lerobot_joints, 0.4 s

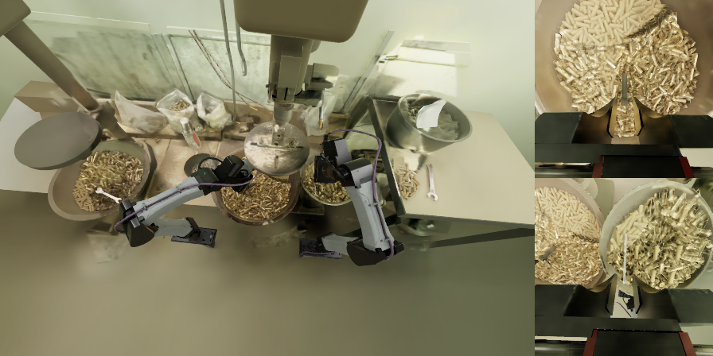R joints 26 76 100 -83 11 17, 239 -228 307, 54 5 -84, 10 -100 0, 30. L joints -46 71 63 -40 0 -3, 223 85 192, 46 -48 -75, -69 -72 4, 31. Camera -119 -14 939, 46 0 -89, 9 -99 5
{"right_j1.pos": 26.1, "right_j2.pos": 76.5, "right_j3.pos": 100.3, "right_j4.pos": -82.7, "right_j5.pos": 11.0, "right_j6.pos": 17.3, "right_grip.pos": 35, "left_j1.pos": -45.6, "left_j2.pos": 71.3, "left_j3.pos": 63.5, "left_j4.pos": -40.3, "left_j5.pos": 0.2, "left_j6.pos": -3.2, "left_grip.pos": 36}

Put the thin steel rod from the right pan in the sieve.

{"right_j1.pos": 26.0, "right_j2.pos": 74.1, "right_j3.pos": 91.5, "right_j4.pos": -76.3, "right_j5.pos": 11.3, "right_j6.pos": 17.5, "right_grip.pos": 34, "left_j1.pos": -45.4, "left_j2.pos": 72.1, "left_j3.pos": 58.8, "left_j4.pos": -35.0, "left_j5.pos": 0.4, "left_j6.pos": -3.1, "left_grip.pos": 35}
